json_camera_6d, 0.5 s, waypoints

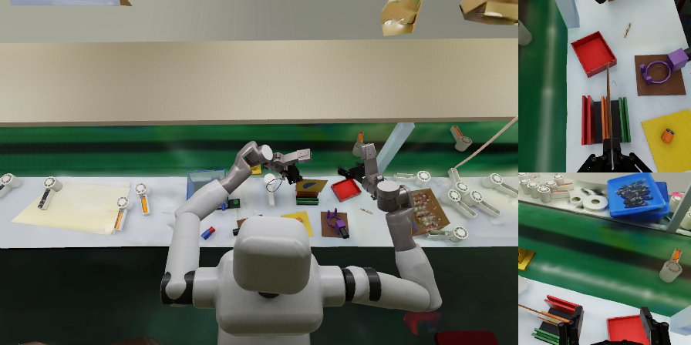R 356 -22 1150, -22 -38 90, 96 -24 14, 70. L 174 26 1220, 67 37 64, -3 88 -47, 2. Camera 1234, 0 -52 -85
{"right": {"position": [0.356, -0.022, 1.150], "rotation": [-0.167, -0.894, -0.416, 0.960, -0.243, 0.137], "gripper": 0.070}, "left": {"position": [0.174, 0.026, 1.220], "rotation": [0.738, -0.297, -0.606, -0.032, 0.881, -0.471], "gripper": 0.002}}

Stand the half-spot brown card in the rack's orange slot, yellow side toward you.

{"right": {"position": [0.356, -0.022, 1.150], "rotation": [-0.167, -0.894, -0.416, 0.960, -0.243, 0.137], "gripper": 0.070}, "left": {"position": [0.175, 0.026, 1.225], "rotation": [0.745, -0.297, -0.598, -0.034, 0.878, -0.478], "gripper": 0.000}}
